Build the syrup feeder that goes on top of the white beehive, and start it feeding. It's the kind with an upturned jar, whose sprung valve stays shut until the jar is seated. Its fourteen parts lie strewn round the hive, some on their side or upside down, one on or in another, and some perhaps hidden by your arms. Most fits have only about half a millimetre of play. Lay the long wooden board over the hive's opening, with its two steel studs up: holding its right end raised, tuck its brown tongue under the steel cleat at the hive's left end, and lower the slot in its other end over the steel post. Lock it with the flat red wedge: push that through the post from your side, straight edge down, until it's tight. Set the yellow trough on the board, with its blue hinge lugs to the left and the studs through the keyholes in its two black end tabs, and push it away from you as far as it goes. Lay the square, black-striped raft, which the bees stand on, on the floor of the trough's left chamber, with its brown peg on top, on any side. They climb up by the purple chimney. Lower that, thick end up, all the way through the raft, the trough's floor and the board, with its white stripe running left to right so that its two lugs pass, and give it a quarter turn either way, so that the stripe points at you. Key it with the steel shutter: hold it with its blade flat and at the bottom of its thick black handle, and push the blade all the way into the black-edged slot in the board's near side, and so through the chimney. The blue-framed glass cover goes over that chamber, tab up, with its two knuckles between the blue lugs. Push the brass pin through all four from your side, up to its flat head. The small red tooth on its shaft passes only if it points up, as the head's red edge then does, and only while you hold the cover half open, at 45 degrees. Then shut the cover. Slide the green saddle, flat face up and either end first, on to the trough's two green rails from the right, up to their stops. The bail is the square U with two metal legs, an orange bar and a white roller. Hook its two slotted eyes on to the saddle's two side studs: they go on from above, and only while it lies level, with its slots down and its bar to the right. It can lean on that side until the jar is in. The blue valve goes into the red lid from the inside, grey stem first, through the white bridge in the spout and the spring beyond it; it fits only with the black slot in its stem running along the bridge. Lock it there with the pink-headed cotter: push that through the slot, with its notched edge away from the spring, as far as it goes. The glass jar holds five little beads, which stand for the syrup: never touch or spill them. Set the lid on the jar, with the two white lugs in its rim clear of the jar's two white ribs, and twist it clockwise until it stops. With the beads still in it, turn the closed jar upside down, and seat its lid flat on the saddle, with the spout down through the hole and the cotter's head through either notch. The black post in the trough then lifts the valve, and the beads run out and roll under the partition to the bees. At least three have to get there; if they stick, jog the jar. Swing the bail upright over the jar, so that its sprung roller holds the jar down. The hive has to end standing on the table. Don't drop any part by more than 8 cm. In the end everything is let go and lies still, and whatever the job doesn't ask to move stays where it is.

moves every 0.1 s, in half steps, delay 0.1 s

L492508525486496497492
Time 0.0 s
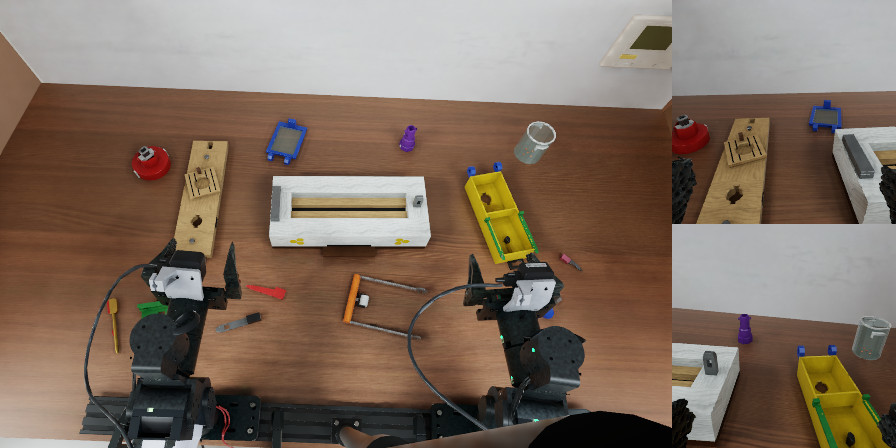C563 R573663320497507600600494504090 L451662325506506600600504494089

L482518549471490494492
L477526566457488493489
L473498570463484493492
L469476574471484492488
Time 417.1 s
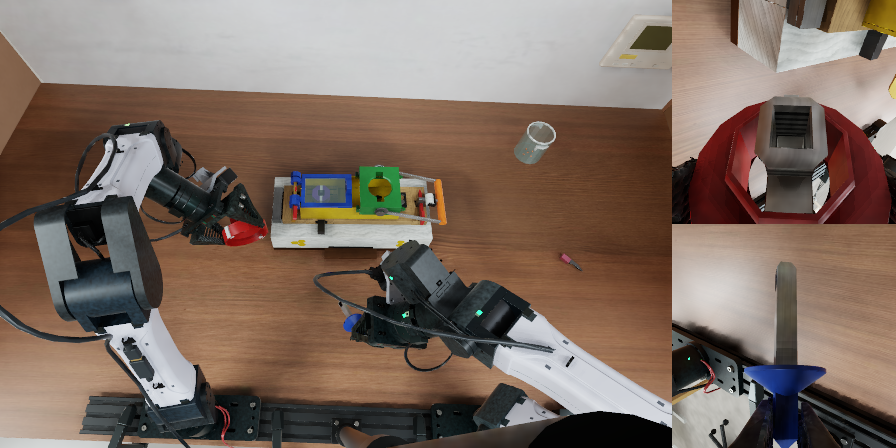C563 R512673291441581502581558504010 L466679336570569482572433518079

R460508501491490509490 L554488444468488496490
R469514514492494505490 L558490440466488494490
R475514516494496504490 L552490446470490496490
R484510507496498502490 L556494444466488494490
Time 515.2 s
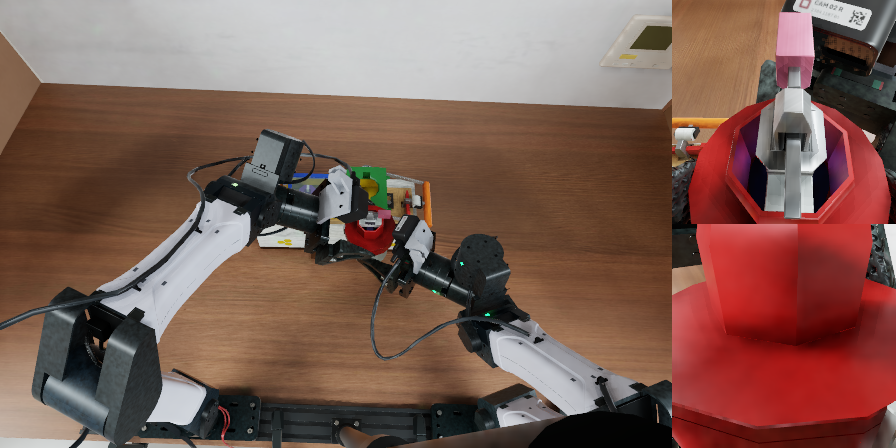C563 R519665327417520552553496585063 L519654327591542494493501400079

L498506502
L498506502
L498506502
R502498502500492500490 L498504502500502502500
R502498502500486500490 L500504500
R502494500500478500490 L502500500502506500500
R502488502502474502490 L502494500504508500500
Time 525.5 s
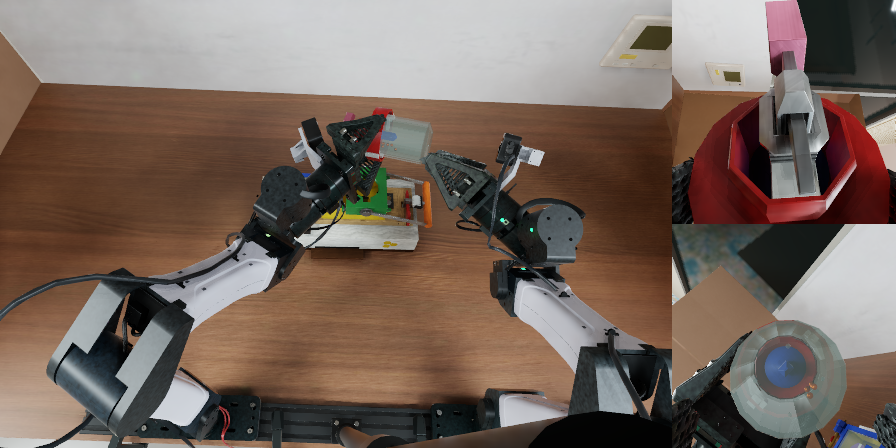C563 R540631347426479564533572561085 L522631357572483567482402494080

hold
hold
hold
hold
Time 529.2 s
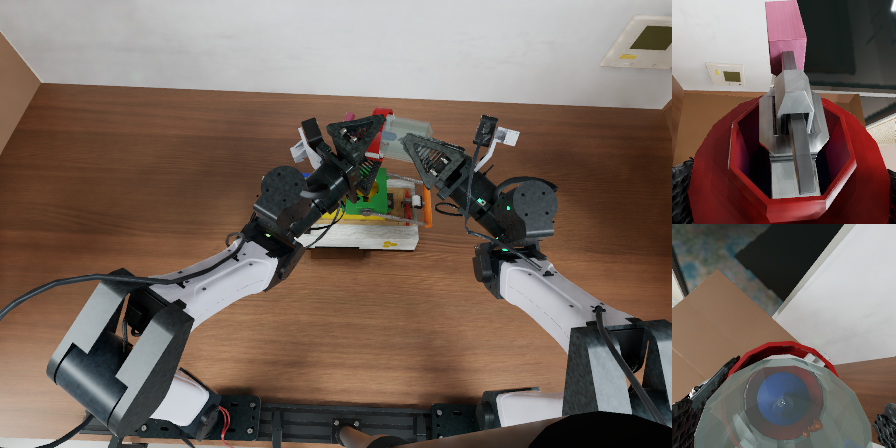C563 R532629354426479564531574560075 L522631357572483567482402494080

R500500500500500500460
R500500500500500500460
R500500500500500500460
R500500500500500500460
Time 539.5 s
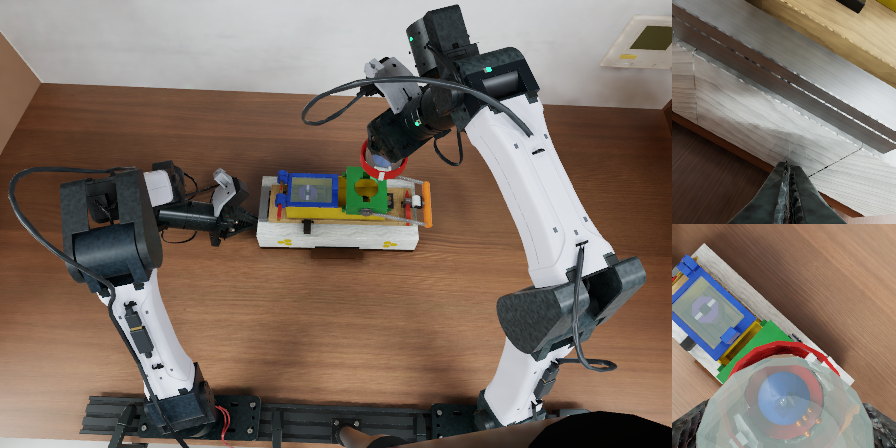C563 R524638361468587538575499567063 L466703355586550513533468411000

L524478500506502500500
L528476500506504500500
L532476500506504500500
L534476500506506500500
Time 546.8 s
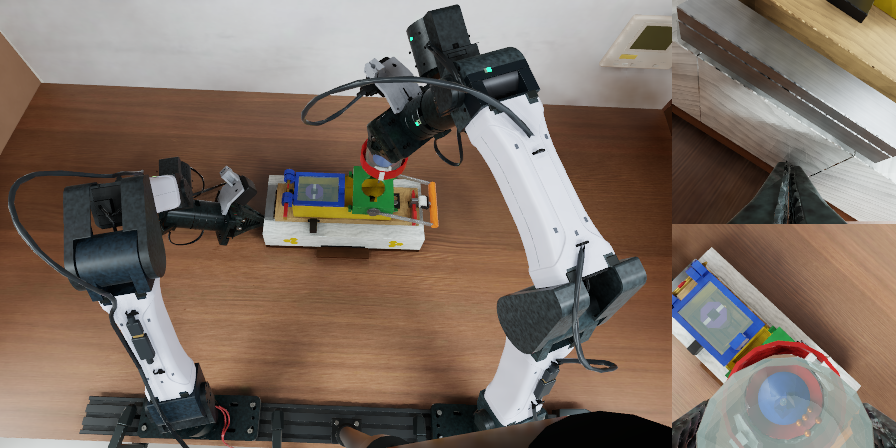C563 R524638361468587538575499567063 L469702355584552516537466414000

L457452509508504505514
L471434510509506509506
L509412511509512515515
L537392513512516523510
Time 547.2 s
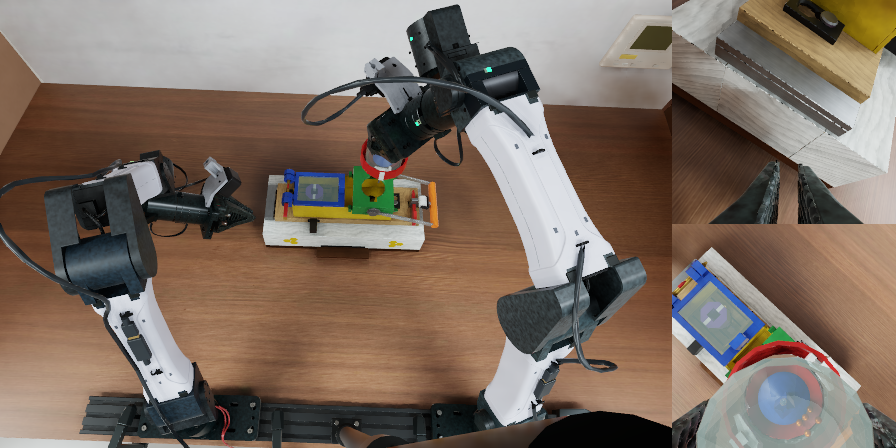C563 R524638361468587538575499567063 L463693355584552514537464414009

L561386516514518529526
L579392510510516531519
L591412505506512534527
L596428501507508536518
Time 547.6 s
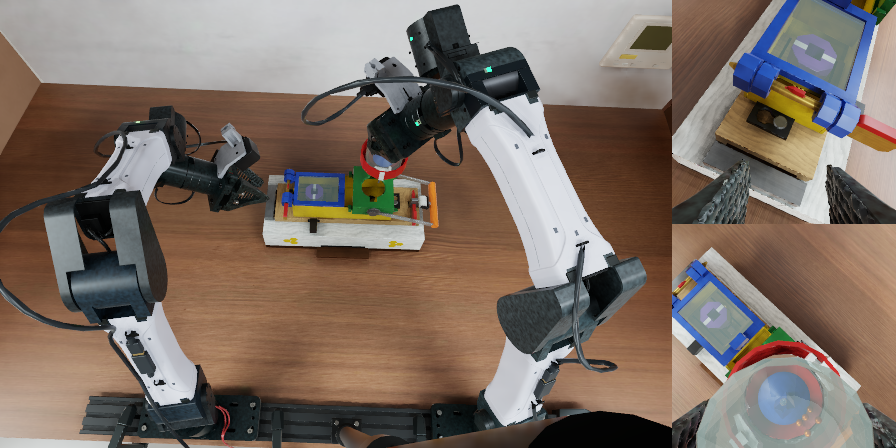C563 R524638361468587538575499567063 L473674358579560510530477407041

L582462496504504532515
L558488494502498526507
L534506498501494520500
L524510496501492516500
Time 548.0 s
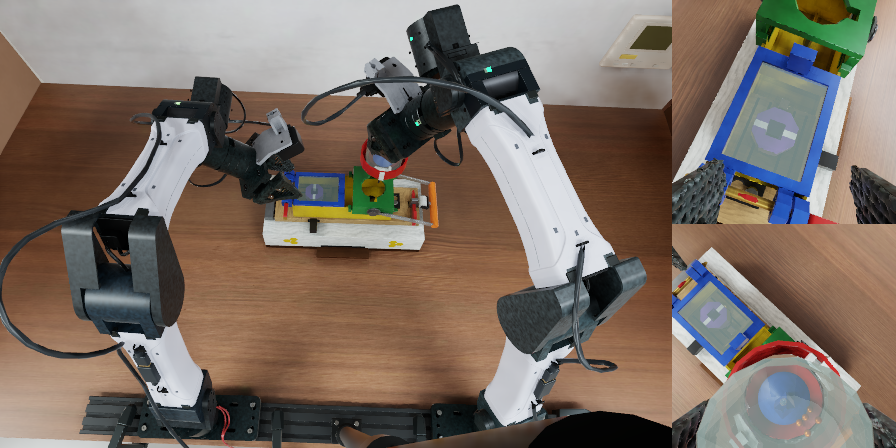C563 R524638361468587538575499567063 L487667358572569508526485405060

L524508492501494514500
L521510486499496512500
L519518483497496510500
L517520483497496510500
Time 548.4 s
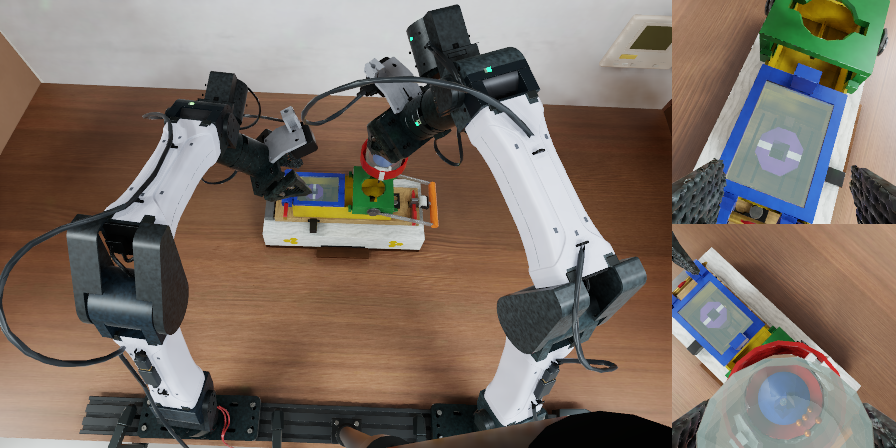C563 R524638361468587538575499567063 L491666359569572512527490404060

L515520483497496510500
L517516483497498510500
L511516485497498508500
L505514486496498506500
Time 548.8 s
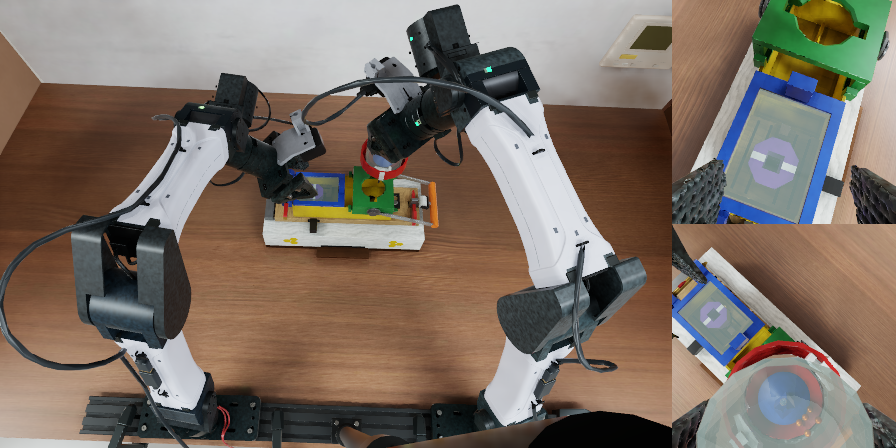C563 R524638361468587538575499567063 L494666358567573512528491404060

L501514488496496506500
L501514488496496506500
L501514486496496506500
L501514486496498506500
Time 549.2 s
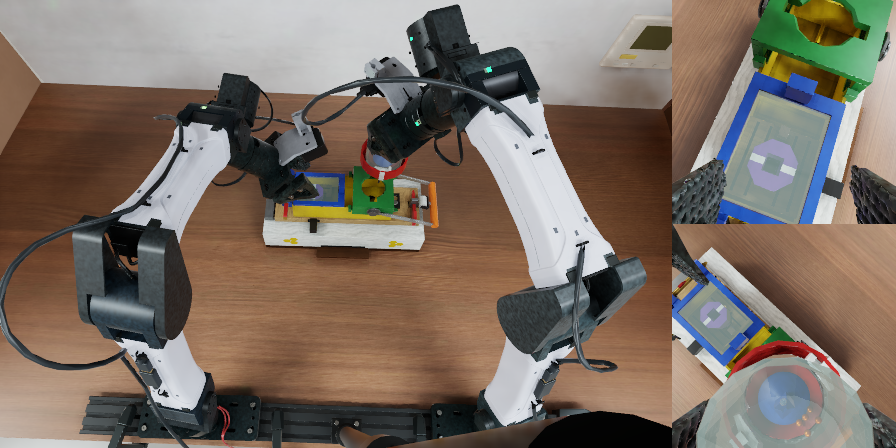C563 R524638361468587538575499567063 L494667358566574512528491404060

L501510490
L500506494
L500504496
hold
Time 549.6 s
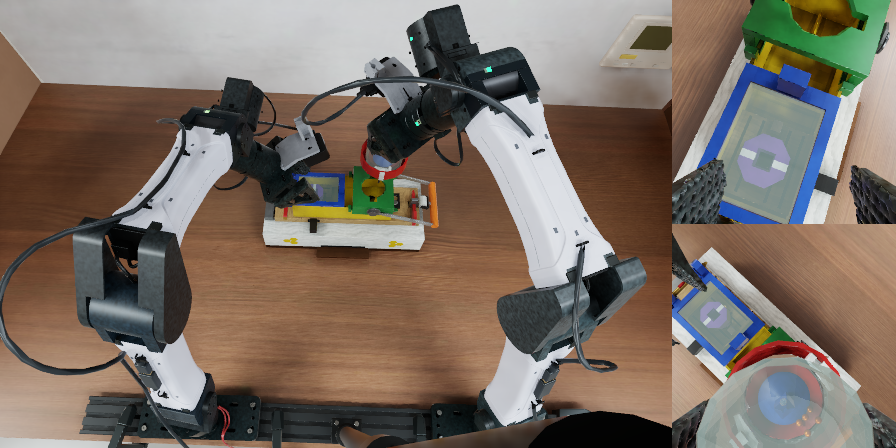C563 R524638361468587538575499567063 L494668357565575512529490405060

hold
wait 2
R492510499
R488518499498502498490
R488520495
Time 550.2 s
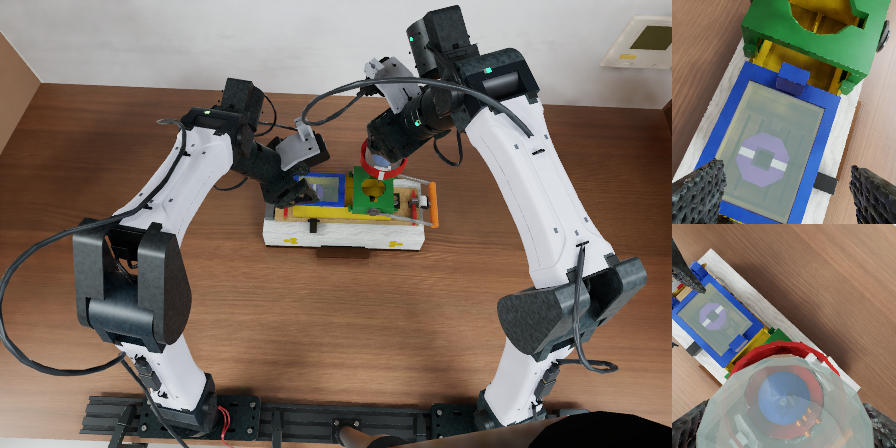C563 R524638361468587538575498566063 L494668357564576512529490405060

R486522495
R488520497
R490520495
R491512493
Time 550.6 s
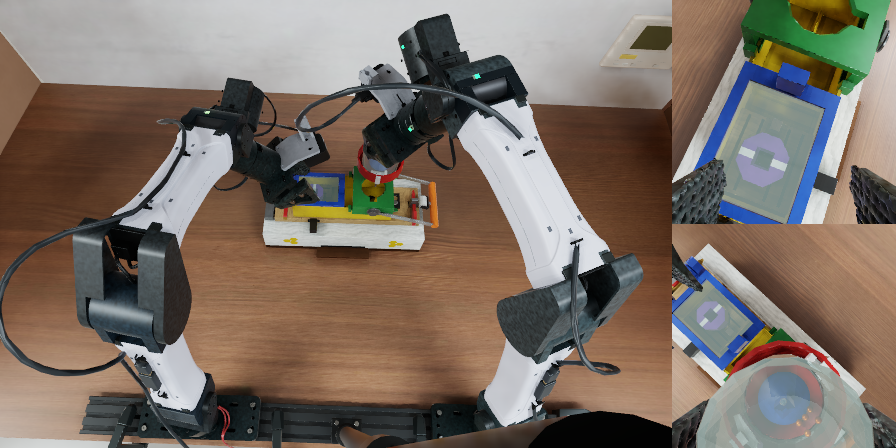C563 R523642361469587538575498566063 L494668357564576512529490405060

R491510493
R492512495
R494512496
R494510494
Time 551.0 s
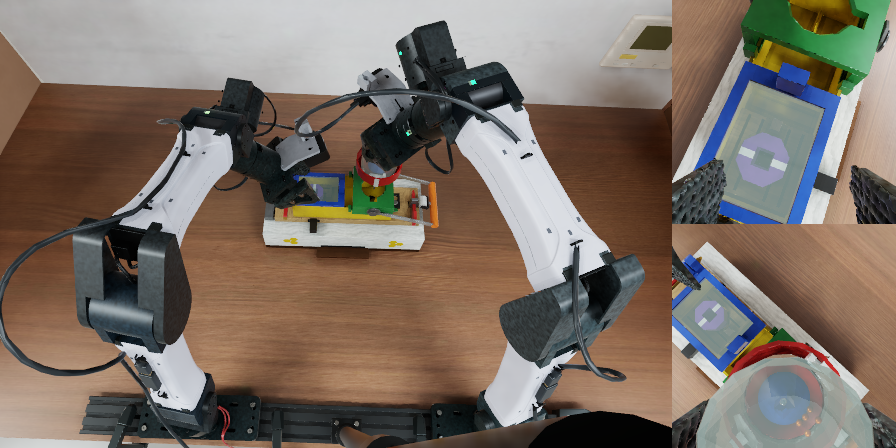C563 R523644361469587538575498566063 L494668357564576512529490405060

R494506494
R494502496
R494500496
R494500496
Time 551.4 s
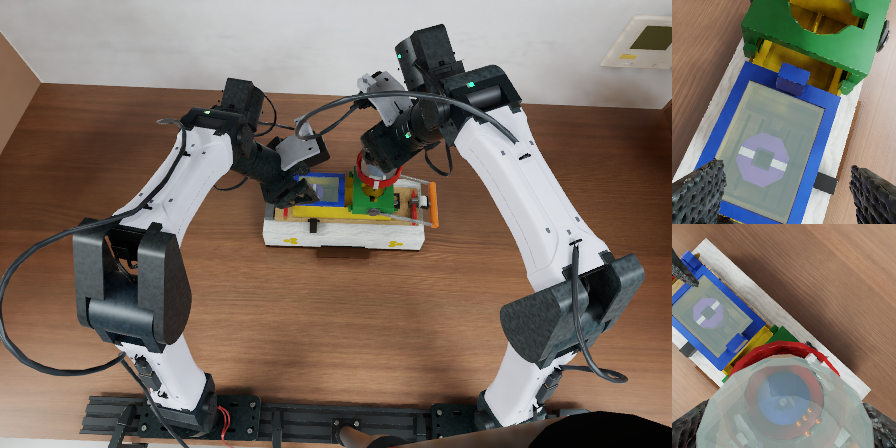C563 R523645361469587538575498566063 L494668357564576512529490405060

R494500496
R496500498
hold
hold
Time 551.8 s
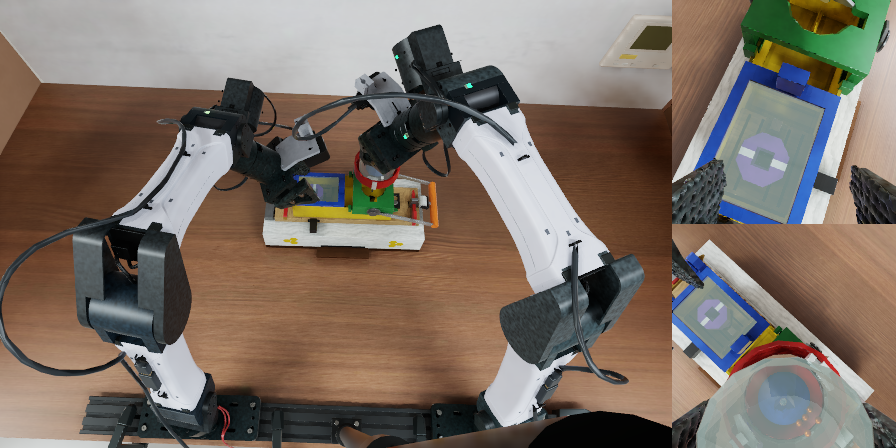C563 R522645360469587538575498566063 L494668357564576512529490405060

hold
R500504500498502500490
R500506500
R500508500
R500510500
R500510500
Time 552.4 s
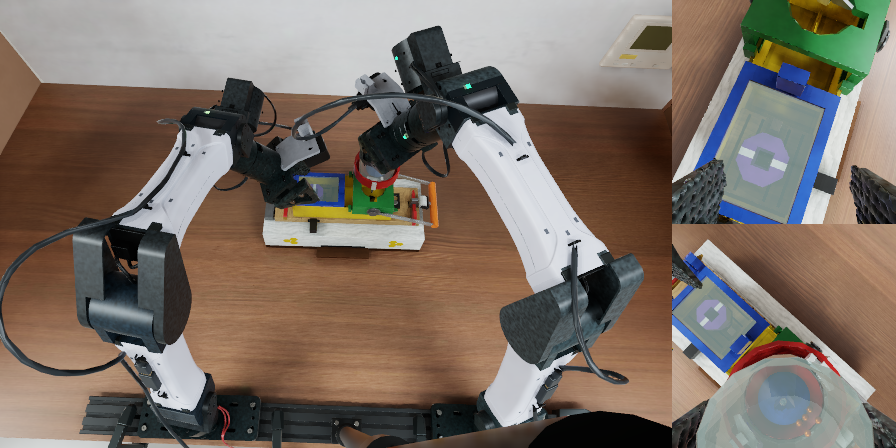C563 R522645360469587537576499565063 L494668357564576512529490405060

R500510498
R500510498
R500512498
R500512500
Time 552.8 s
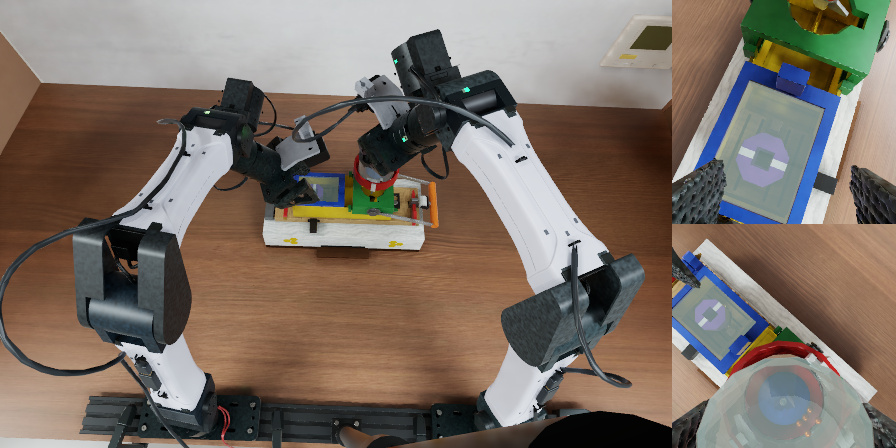C563 R522646360469587538576499565063 L494668357564576512529490405060

R502512500
R502510500
R502508500
R502508500
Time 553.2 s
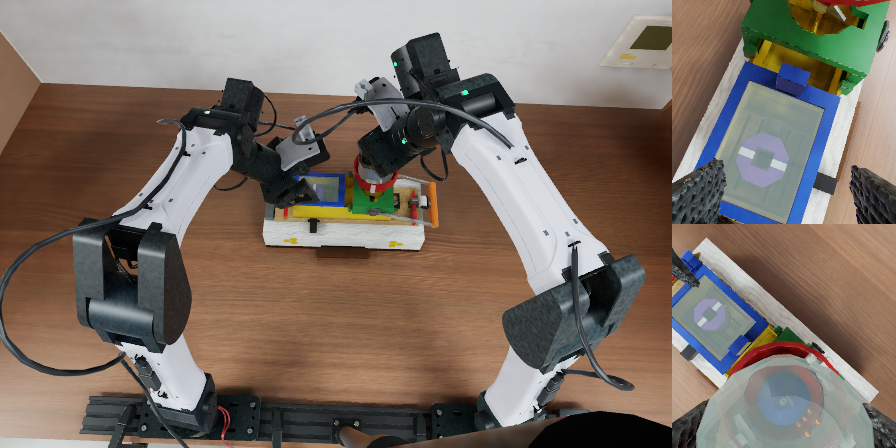C563 R522647360469587538576499565063 L494668357564576512529490405060

R502508500
R502508500
R502508500
R502506500
R500506500
R500504500
R500504500
R500504500
R500504500
R500504500
R500504500
R500504500
R500504500
R500504500
R500508500
R502512502
R502514502
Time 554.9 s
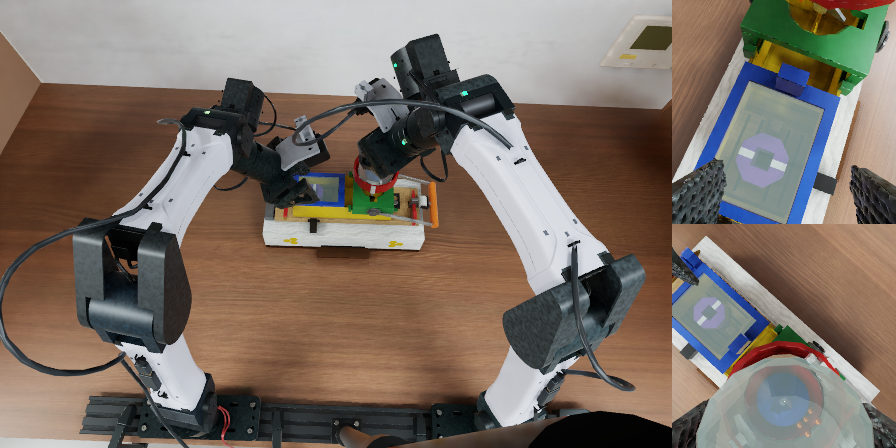C563 R522648360469587538576499565063 L494668357564576512529490405060

R502516502
R504518502
R504522502
R504524504
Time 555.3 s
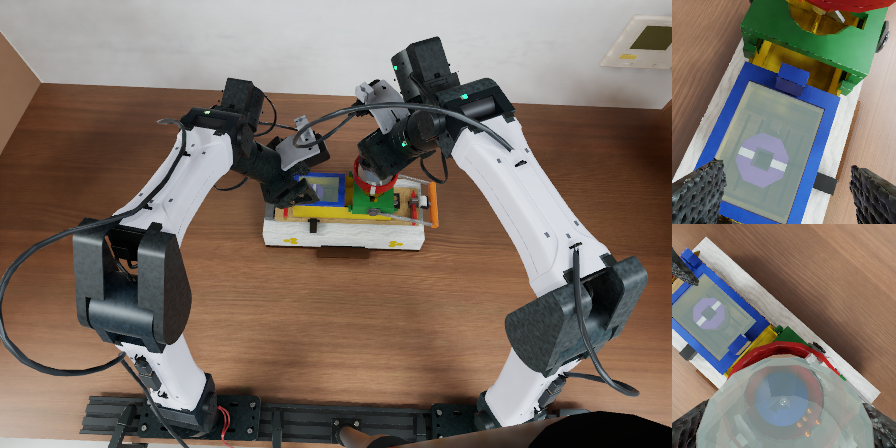C563 R522648360468587538576499565063 L494668357564576512529490405060

R504528504
R502528504
R502528504
R502528506
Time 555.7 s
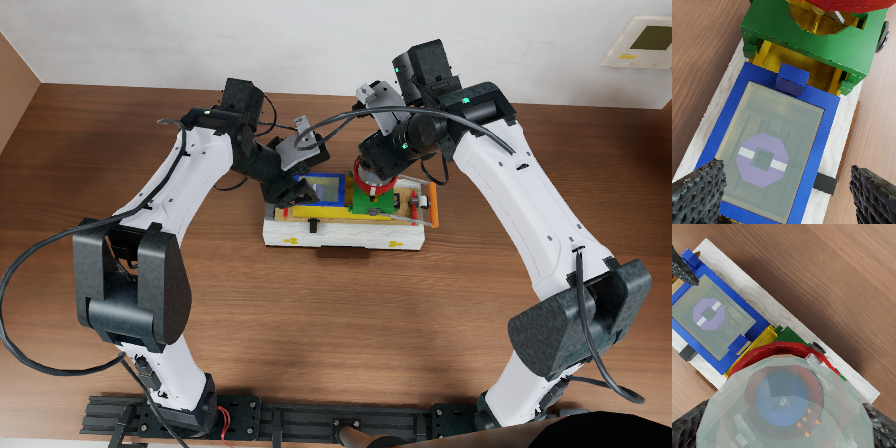C563 R522648360468586539576498565063 L494668357564576512529490405060

R502528506
R502528506
R502528506
R502526506
R500526504496500496490
R500526504496500496490
R500526504494500496490
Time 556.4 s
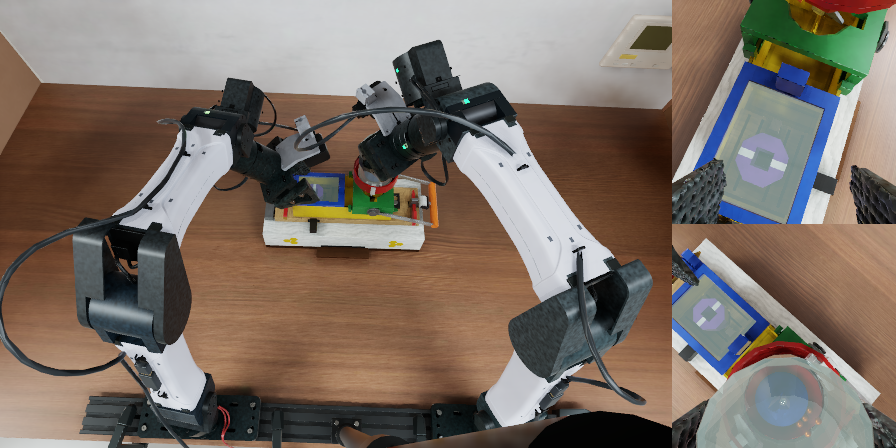C563 R522648359468586540576498565063 L494668357564576512529490405060

R502526506494500496490
R502526506494500496490
R500526506494500496490
R500526506494500496490
R500520506496500496490
R500512504
R500506504
R500500506
R500494504
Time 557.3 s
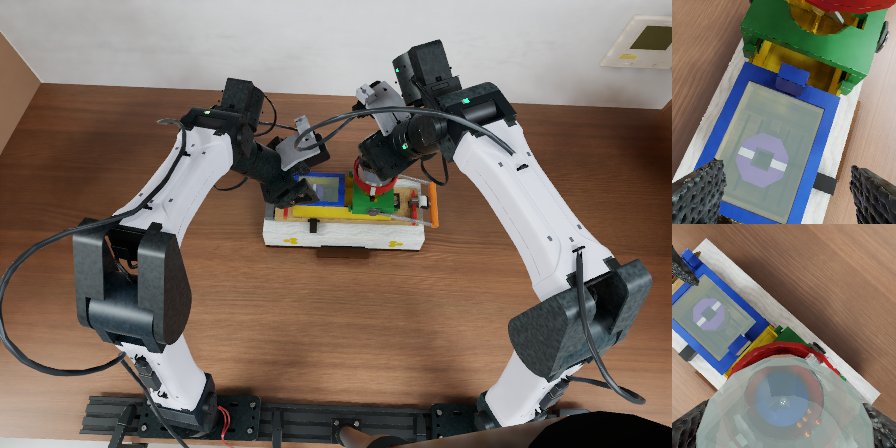C563 R522648360468586539576498565063 L494668357564576512529490405060

R500488504
R500482502
R500476502
R502476502
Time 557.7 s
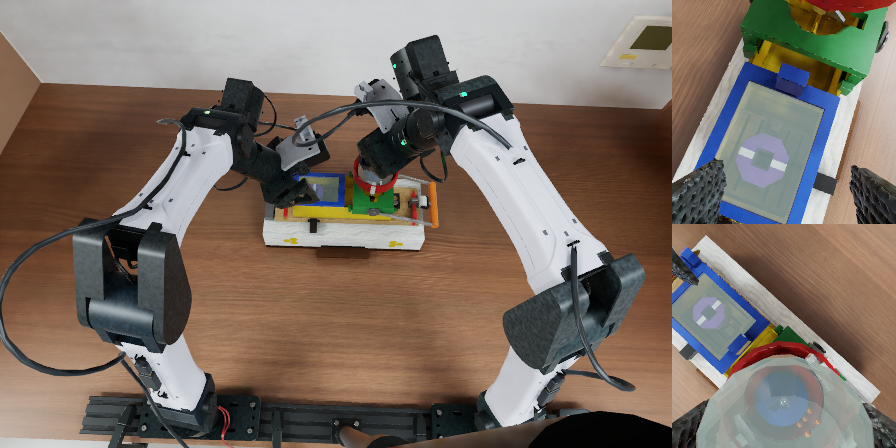C563 R522648360469587538576499565063 L494668357564576512529490405060

R502476502
R502478502
R502478500
R502478500
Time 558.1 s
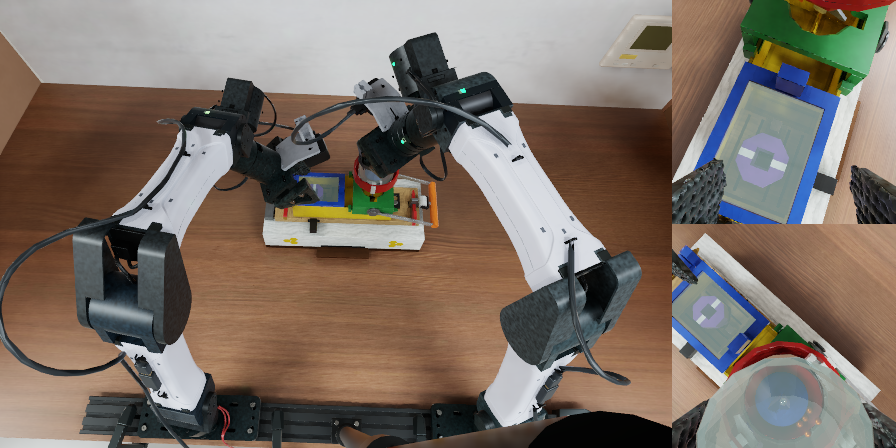C563 R522648360469588537576499565063 L494668357564576512529490405060

R502478500
R500478502
R500478504506500502490
R498478504506500502490
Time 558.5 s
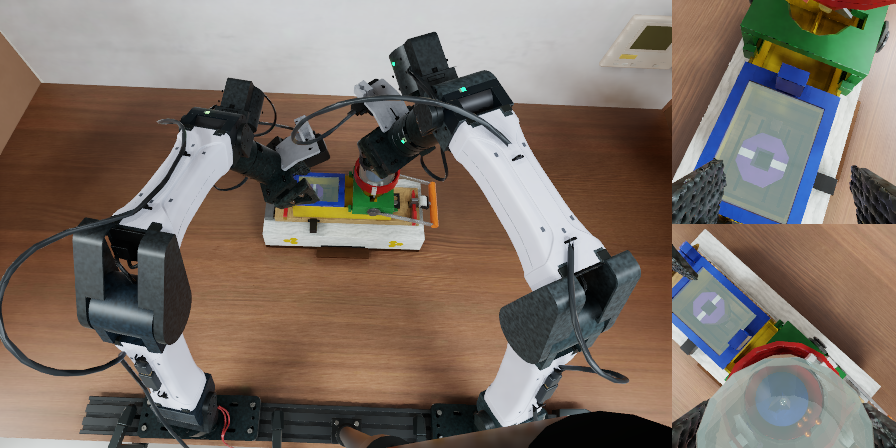C563 R522648360470589536576499565063 L494668357564576512529490405060

R498482504506500502490
R500486502
R500492500
R500492500
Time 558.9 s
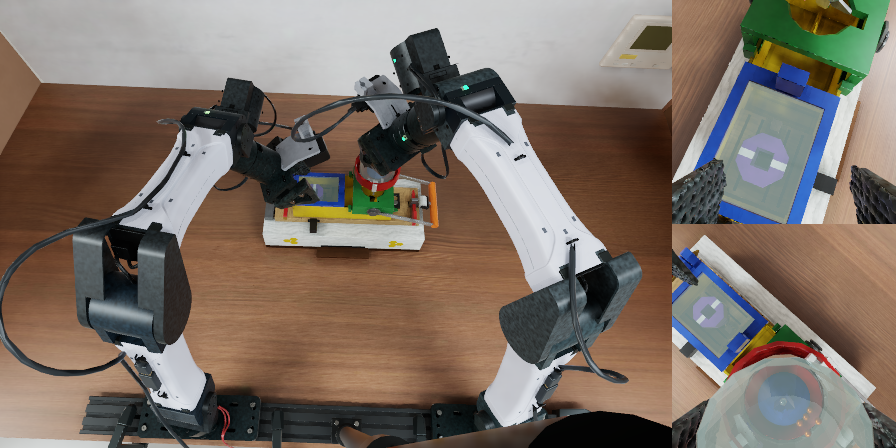C563 R522646360470588537576498565063 L494668357564576512529490405060

R500492500
R500492500
R500492500
R500492500
R500494498
R500494498
R500494498
R502496496
R500496498
R500496498
R500496498
R500496498
R500496498
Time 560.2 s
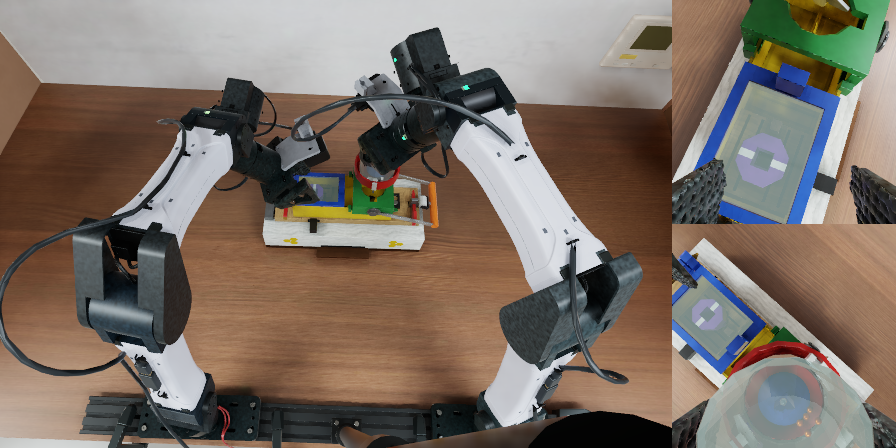C563 R522646361470588538576498565063 L494668357564576512529490405060

hold
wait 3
R500500498498494502490
R500500498498490502490
R498500498498486502490
